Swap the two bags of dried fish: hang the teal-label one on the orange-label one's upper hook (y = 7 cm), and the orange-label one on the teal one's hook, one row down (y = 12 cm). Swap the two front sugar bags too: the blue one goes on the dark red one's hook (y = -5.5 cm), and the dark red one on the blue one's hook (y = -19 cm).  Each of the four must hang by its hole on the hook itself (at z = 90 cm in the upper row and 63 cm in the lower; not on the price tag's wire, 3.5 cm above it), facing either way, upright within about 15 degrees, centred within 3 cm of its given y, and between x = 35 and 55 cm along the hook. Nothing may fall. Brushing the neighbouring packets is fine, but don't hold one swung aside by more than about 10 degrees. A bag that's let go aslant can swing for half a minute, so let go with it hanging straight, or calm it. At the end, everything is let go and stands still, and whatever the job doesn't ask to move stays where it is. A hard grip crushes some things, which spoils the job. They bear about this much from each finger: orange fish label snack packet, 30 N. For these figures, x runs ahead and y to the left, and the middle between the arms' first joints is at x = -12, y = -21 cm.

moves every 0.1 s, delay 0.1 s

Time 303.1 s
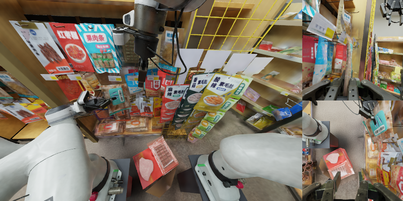C544 R494550331483599500495499600039e583499243 L441599362592483535533487406009e367558231

R556465482499495504500 L496488539500498496492
R556467484499496504500 L498490532501499496492
R557468487499497503500 L499493525502499496492
R559470490500497502500 L500494519502499496492
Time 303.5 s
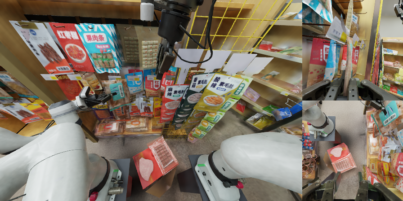C544 R512538326481598499493500600039e589502234 L440597371592483536534486407009e365560235

R561470492500497500500 L500495514502499496492
R561469493501497499500 L500495510502499497492
R560467493501497499500 L501495508502499497492
R559465493501496499500 L501496508501499497492
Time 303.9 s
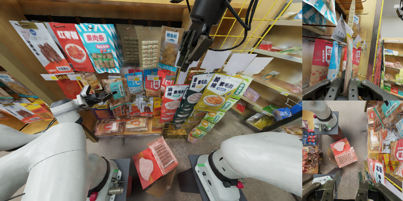C544 R532528324482598499494500600039e593504229 L439597372592483536534486407009e364561237

R553467494500496499500 L501496508501499497492
R547470496500496499500 L501496507502499497492
R534477498500496500500 L502496507502499497492
R525483499500496500500 L502497505
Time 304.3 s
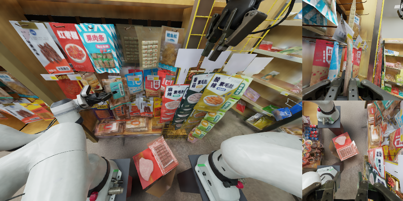C544 R548519322482598499494500600039e595505228 L439596373591481537535486407009e364563237

R513491500500496499500 L501498503
R505496501500496499500 Le499500503
R500499502500496499500 L499503499
R499500503500496499500 L499504498
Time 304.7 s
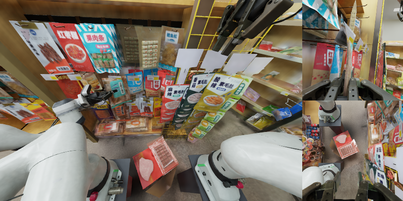C544 R551516321482598499494500600039e596505228 L440595375590479537535487407009e363566238

R499500503500496499500 L500503498
R499500503500496499500 L501502497
R498500503500497499500 L501502497
R498500503 L501502497
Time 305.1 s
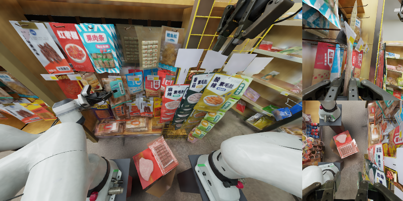C544 R552516321482598499491500600039e596505228 L439595375590478538535486407009e363566238

R498500503 L501502497
R498499503 L501502497
R499499503 L501502497
R499499502 L501502497
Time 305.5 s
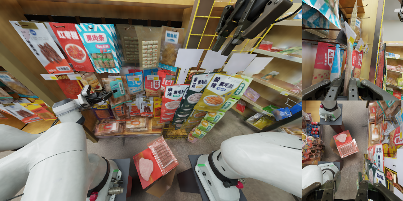C544 R551517322483599498490500600039e596505229 L439595375590479537535486407009e363565238

L501502498
L501501499
hold
hold
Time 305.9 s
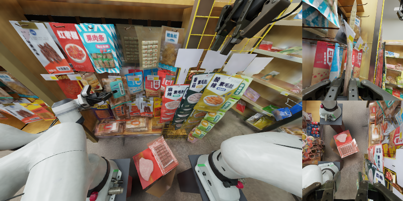C544 R551516322483599498490500599039e596504229 L439596374591480537535486407009e363564238

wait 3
L499498502498500499492
L499497505497500498492
L498498508497500498492
L498498510
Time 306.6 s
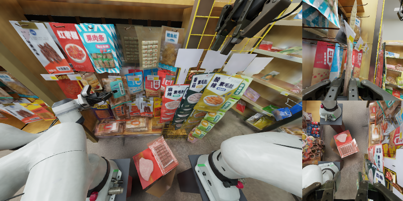C544 R551516322483599498490500599039e596504229 L439595375590479537535486407009e363563239

L497500513
L496501515
L496502517
L496503517
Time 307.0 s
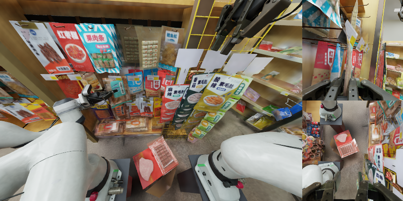C544 R551516322483599498490500599039e596504229 L440596377591479537534485407009e363563241

L496503514
L496502511
L496501509
L496501507
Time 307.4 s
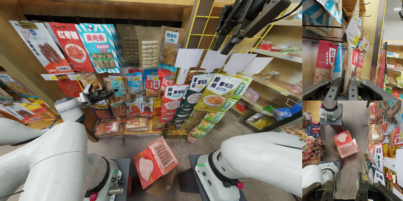C544 R551516322483599498490500599039e596504229 L440596378591480536534486407009e362563243

L496501507
L496501507
L497500506
L498499505
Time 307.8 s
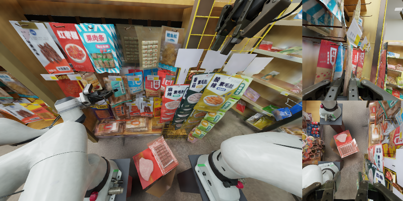C544 R551516322483599498490500600039e596504229 L439597379591480537534484407009e362564244

L499499503
L501497500
L501498499
L501499498
